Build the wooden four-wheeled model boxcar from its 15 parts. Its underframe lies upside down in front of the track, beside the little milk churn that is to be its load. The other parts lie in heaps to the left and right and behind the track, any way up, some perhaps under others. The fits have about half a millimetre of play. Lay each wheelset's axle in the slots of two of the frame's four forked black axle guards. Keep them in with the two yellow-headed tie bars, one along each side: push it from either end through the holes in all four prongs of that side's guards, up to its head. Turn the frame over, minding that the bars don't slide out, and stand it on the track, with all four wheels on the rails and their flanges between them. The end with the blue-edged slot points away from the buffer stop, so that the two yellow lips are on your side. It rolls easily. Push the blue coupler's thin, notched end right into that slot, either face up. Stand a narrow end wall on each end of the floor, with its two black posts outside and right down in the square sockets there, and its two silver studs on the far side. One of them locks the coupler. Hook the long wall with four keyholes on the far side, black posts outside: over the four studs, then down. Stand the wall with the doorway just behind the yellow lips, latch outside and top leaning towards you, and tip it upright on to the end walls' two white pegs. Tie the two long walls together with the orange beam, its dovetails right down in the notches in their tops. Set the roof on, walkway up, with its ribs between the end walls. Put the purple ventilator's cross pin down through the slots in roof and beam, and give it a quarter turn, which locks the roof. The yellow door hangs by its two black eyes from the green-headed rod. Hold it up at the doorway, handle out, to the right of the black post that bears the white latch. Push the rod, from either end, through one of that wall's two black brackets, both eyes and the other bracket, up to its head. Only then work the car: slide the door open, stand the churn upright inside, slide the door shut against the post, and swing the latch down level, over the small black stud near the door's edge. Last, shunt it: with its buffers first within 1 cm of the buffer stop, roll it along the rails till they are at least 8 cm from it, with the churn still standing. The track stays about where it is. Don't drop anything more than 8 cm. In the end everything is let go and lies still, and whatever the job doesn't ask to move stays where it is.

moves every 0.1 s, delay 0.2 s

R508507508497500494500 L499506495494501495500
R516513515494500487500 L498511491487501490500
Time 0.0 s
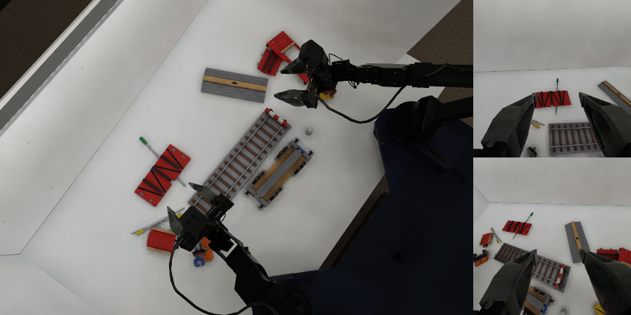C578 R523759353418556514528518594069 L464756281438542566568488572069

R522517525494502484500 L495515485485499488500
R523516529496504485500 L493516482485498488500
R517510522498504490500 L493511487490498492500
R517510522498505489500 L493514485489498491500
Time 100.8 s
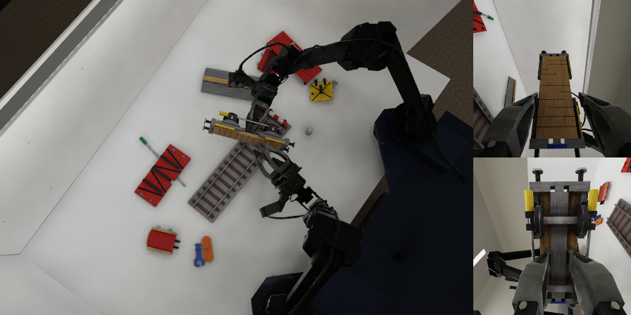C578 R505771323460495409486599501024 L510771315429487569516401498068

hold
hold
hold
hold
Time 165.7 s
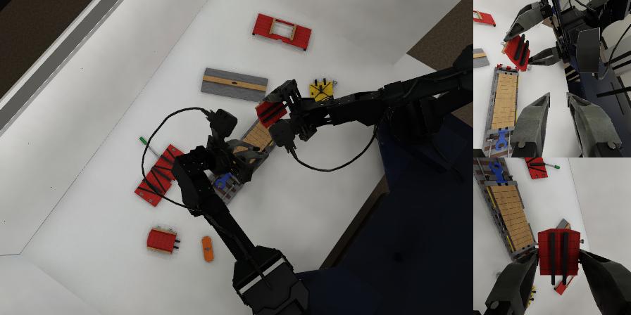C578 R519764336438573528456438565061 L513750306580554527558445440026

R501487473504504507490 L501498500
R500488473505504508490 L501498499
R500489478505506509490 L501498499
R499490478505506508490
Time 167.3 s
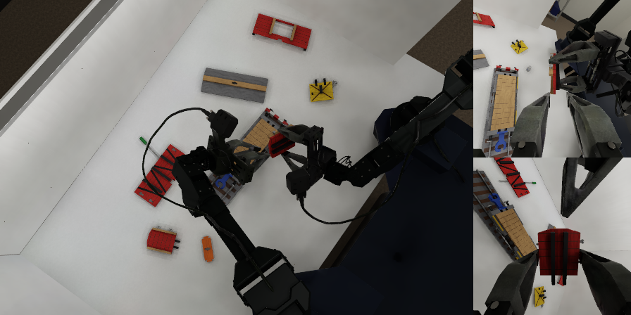C578 R524758315429549550488421560061 L514749306580554527557445439026

R494496498
R494496498
R494496498
R496497499
R497497500
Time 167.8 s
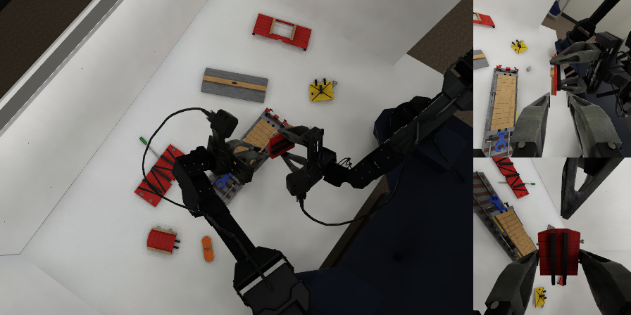C578 R524757315428548551490421560061 L514749306580554527557445439026

R498499500
hold
hold
hold
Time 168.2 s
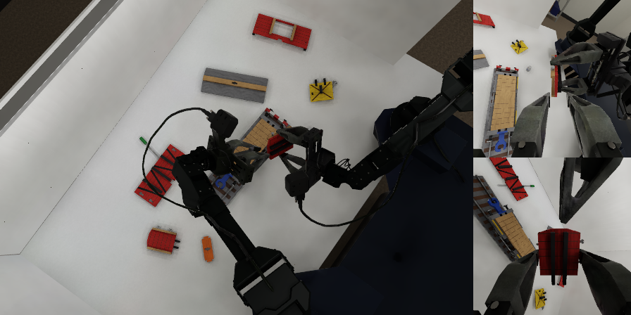C578 R523756314428547551490421560061 L514749306580554527557445439026

hold
L505504501
L510507501500501500500
L509507501
L509506502
L508506502
L508505503
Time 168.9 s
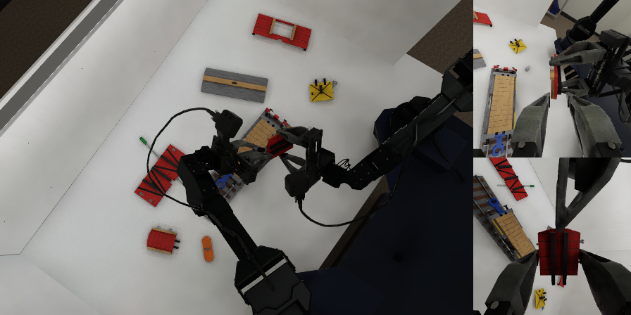C578 R523757314428547551490421560061 L516752306580554526557445439026

L505504502
L505503502
L505504502
L507505502
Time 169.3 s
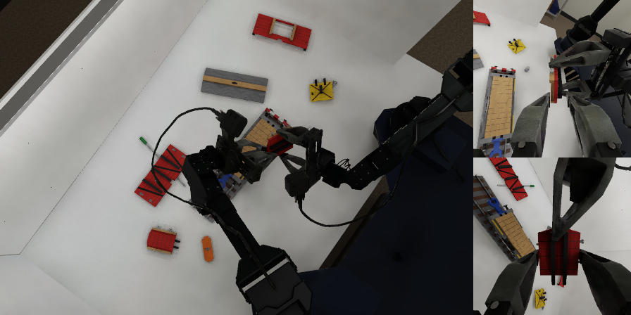C578 R523757314428547551490421560061 L519753307580554526557445439026

L507504502
L504502501
L502501500
hold
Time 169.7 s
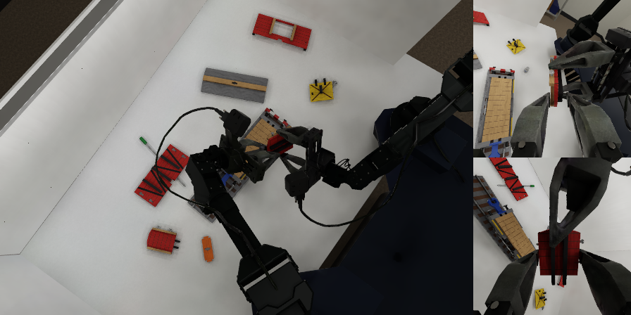C578 R523756314428547551490421560061 L521754307580554526557445439026

hold
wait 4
L500501501500500500475
L500500501500500500475
L500500500500500500488
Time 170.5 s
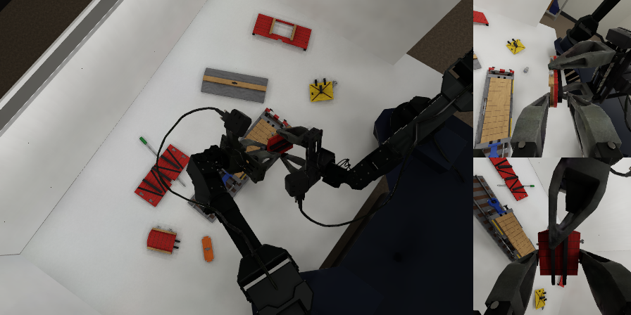C578 R523756314428547551490421560061 L521755307580554526557445439020

L500500500500500500489
L500500500500500500489
L500500500500500500489
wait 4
R500500500500500500514
R500500500500499500509
R500500500500500500508
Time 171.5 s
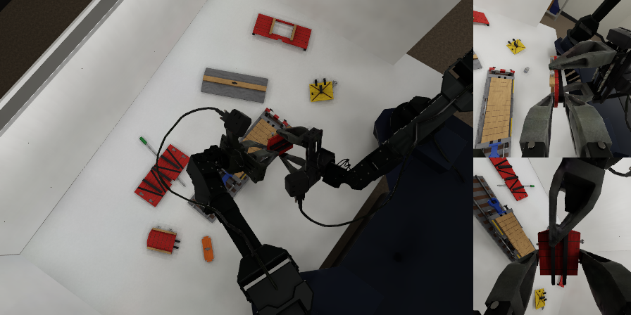C578 R523756314428547551490421560061 L521755307580554526557445439013

hold
hold
hold
hold
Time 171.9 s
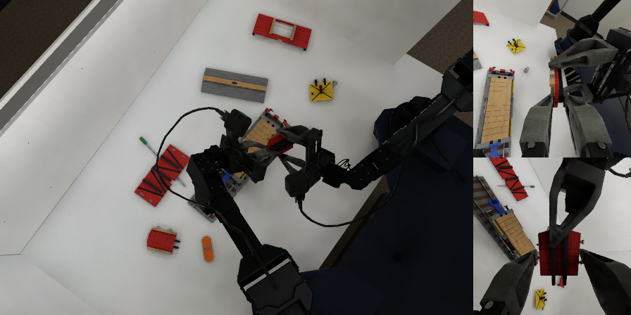C578 R523756314428547551490421560069 L521755307580554526557445439013

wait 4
R507495496
R512492492
R513489489
R512490489
R510491490
R508492493
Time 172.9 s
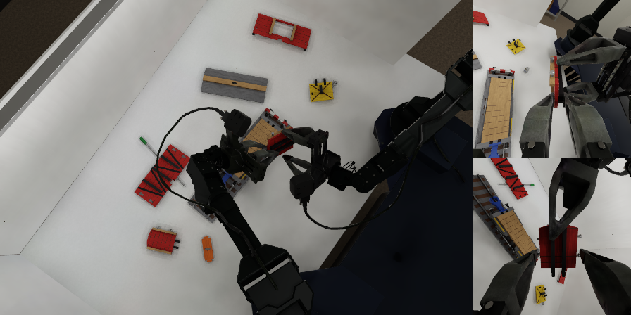C578 R527754312429547552491421560069 L521755307580554526557445439013

R506493493
R506493493
R506492493
R506492492
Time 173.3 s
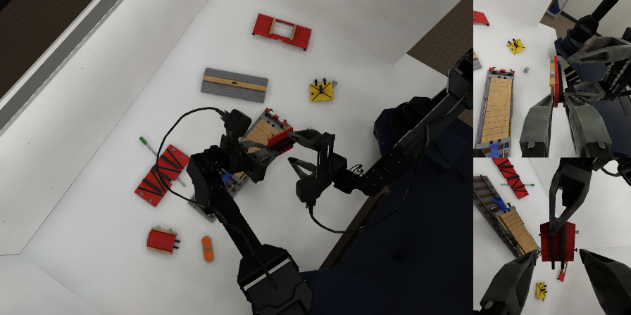C578 R529753311429547552491421560069 L521755307580554526557445439013

R503494494
R501496496
R500497497
R500497498
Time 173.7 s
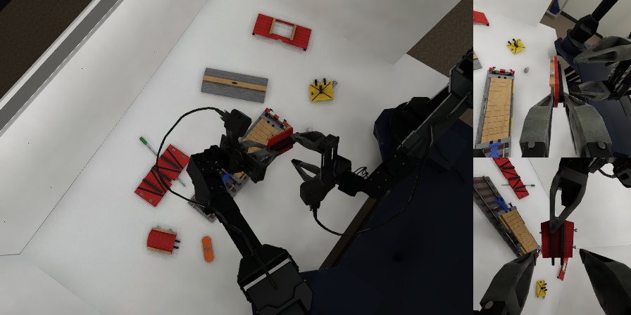C578 R531752309429547552491421560069 L521755307580554526557445439013

R500497498
R500497498
R500498498
R500498498
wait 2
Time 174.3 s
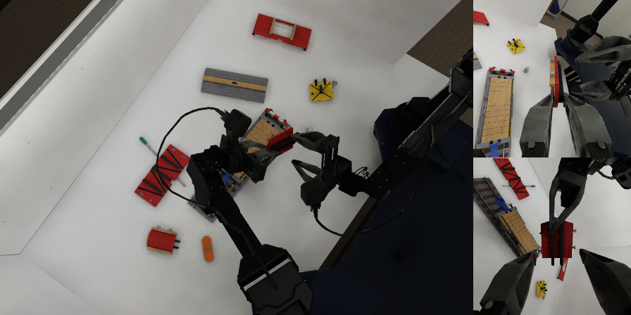C578 R531751309428547551491421560069 L521755307580554526557445439013

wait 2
R499486500495495500500 L496498499502505504490
R498471501489491499500 L492496497503510509490
R497471502488492500500 L492496498503510509490
R494474508487492500500 L490498499504512511490
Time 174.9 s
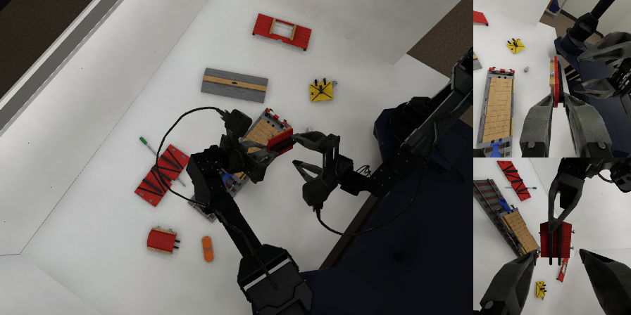C578 R531748308426549547487422562069 L520754307580555524556447436013

R491477508485489499500 L488499499505515513490
R487481512482487498500 L486501499505517515490
R485487514481487498500 L486502498505518516490
R484496514481488499500 L486503499505518516490
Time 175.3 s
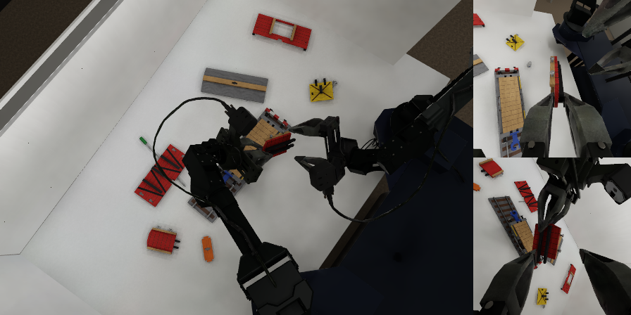C578 R529739310423557528476433571069 L516753306574565516552459425013

R484502514482489500500 L485504500505517516490
R485509513484491499500 L484507500505517516490
R488515512486492498500 L484508500505517516490
R489517510487494498500 L484509501505517516490
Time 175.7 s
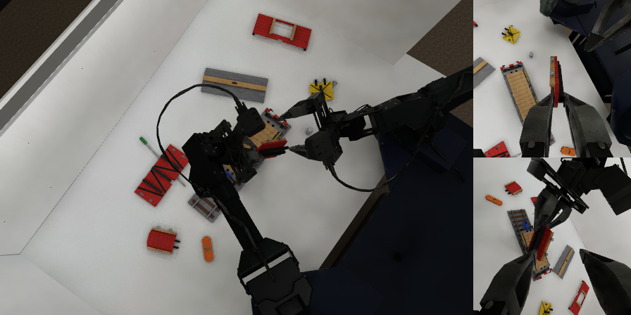C578 R523737316422562500461450577069 L511755305562579505539475411013

R490517509487495498500 L484510502505517516490
R490520509488496498500 L483511502505516516490
R490521510488497497500 L484512502505516516490
R490523510488497497500 L484513502505516516490
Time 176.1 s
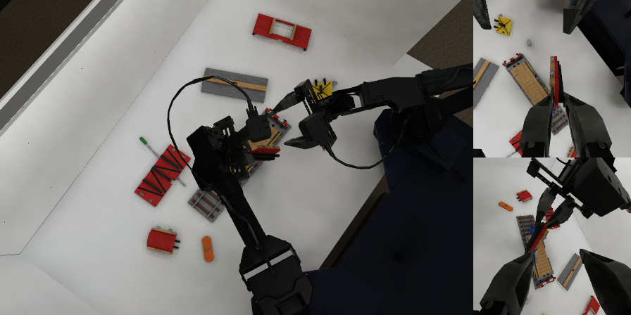C578 R520740319423562485451459577069 L506758304547588498522487403013

R490524511488497497500 L484513503505516517490
R490528513487496496500 L486514501505517517490
R489530513486495496500 L486514501505517517490
R488535515484494496500 L487513500505516516490
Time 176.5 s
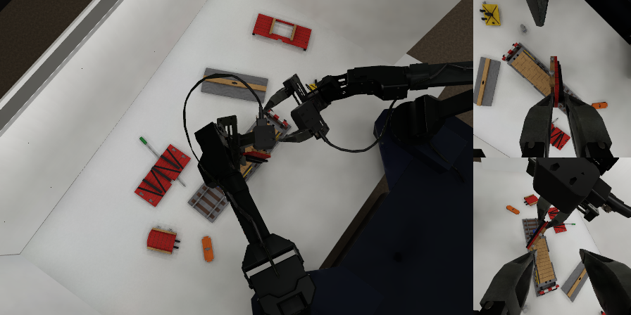C578 R517746321426561472444467576069 L500763305529596497503496400013

R487539516483493496500 L488513500505515515490
R491530512485496496500 L491508500504510511490
R491529512486496497500 L492508500503509510490
R489532510486493498500 L492509500503510510490
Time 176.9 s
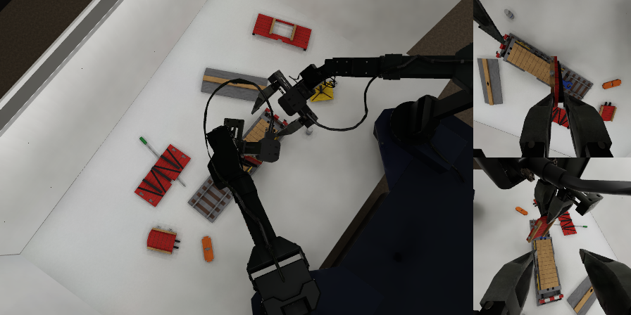C578 R513757327432558456436481574069 L496767305512599499484501401013

R488534514486493498500 L493509500503511511490
R488535515486494499500 L494509500504511511490
R489536513486493499500 L493510501504511511490
R490537512486492499500 L493510501504511511490
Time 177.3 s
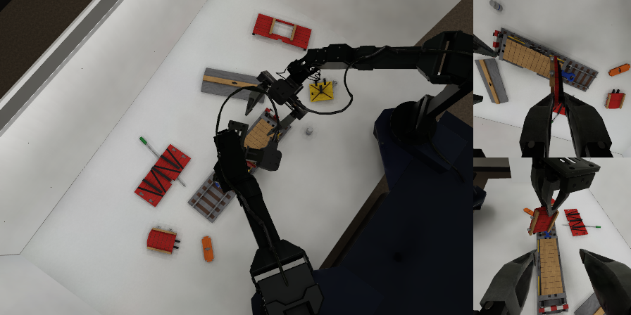C578 R509769330439552441428493569069 L494771305501600502472502404013

R491537511486492499500 L494510500503511512490
R493538509486492499500 L495510500503512512490
R494538509486493499500 L495510501504512511490
R495536507487493499500 L495510500504511511490
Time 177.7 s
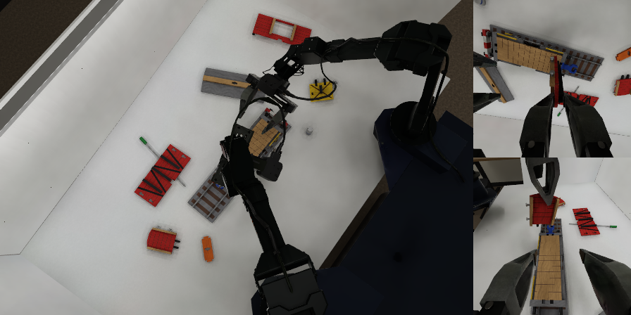C578 R507781332446544428421503561069 L492774306491599507460503408013

R497531506489494499500 L496508501503509510490
R499526504491494500500 L497506501502508509490
R499520503492495500500 L497506500502507507490
R499516503493497500500 L497505500502506506490
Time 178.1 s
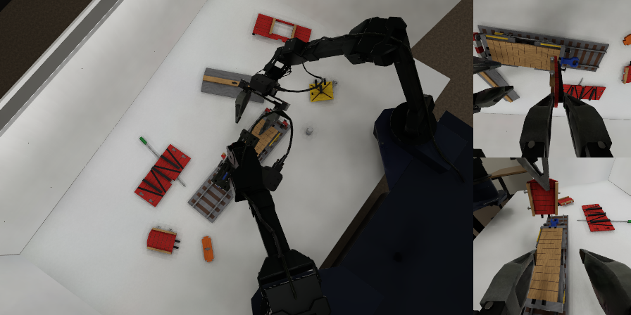C578 R505793334455535418415513552069 L491777306481597513449501414013

R499508503496499500500 L498503500501504504490
R500503503 L499506500500503503490
R500499503 L499508500500503503490
R500498503 L500510500501503504490
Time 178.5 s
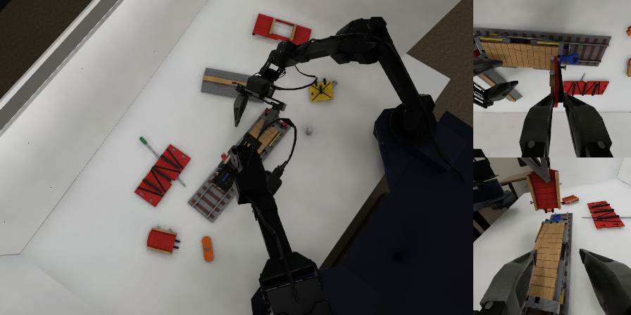C578 R505799334459530414413517547069 L491778306476596516443500418013

R501497503 L499511500501503504490
R500497503 L499511500500503503490
R500498503 L499511500500503503490
L499510499500502502490
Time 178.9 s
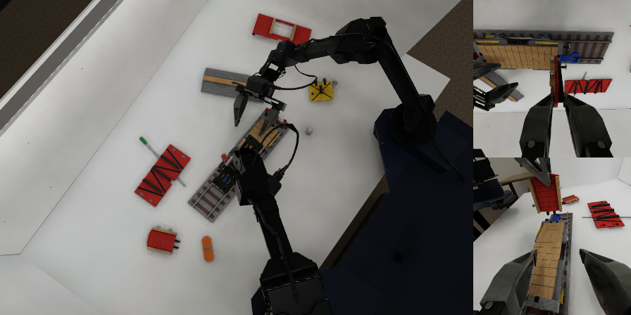C578 R505799334459530414413517547069 L490780306474595519440499420013

L500508500
L499506499
L499505499
L499505499
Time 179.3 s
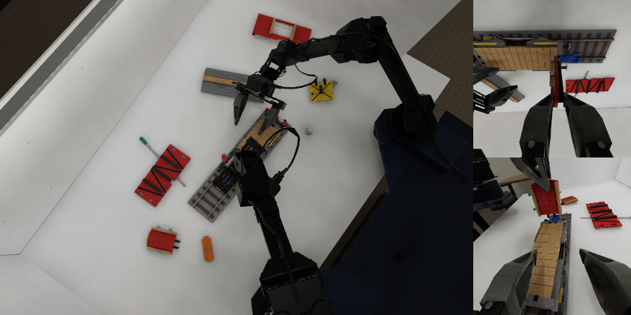C578 R505799335458529414414517548069 L490782306473594521438499422013

L499504499
L499504499
L500503499
L500502499
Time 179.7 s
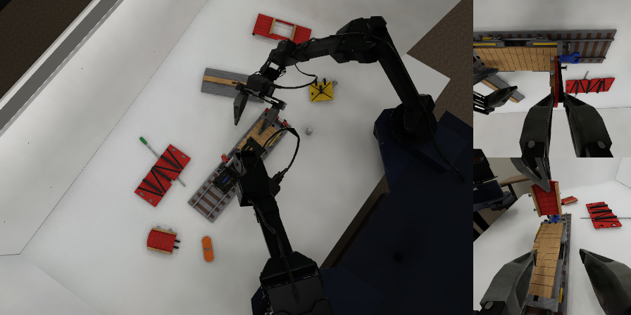C578 R505799335458529414414517548069 L490782306473594520438499422013

hold
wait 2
L500503500
L500506500
L501507500
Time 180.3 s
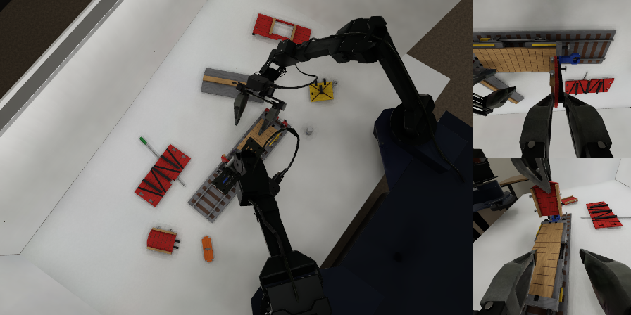C578 R505799335458529414414517548069 L490783306472594520438498421013

L501507500
L501505500
L500502500
hold
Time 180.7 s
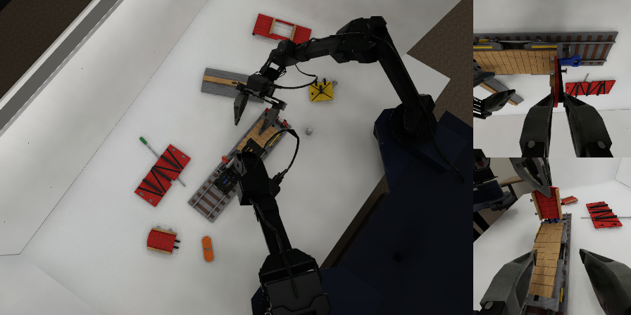C578 R505799335458529414414517548069 L490785306472594520438498421013

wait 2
L500501499
L499502499
L499503499
L499503500
L498503500
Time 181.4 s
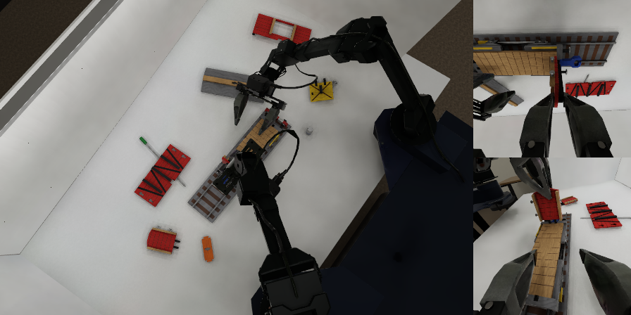C578 R505799335458529414414517548069 L491786306472594520438498422013

L498503500
L498502499
hold
hold
